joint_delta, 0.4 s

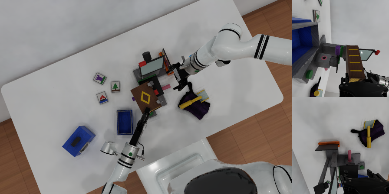R joints 75 69 -155 -72 -62 -57 -47, 381 -98 196, 2 34 -94, -100 6 0, 61. L joints -7 -101 158 56 150 -58 81, 314 42 158, 64 -77 -2, 11 7 99, 40. Camera 275 76 1087, 10 -6 -99, -44 -90 1

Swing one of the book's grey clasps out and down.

R500500500500500500500501 L456439486420539491524484
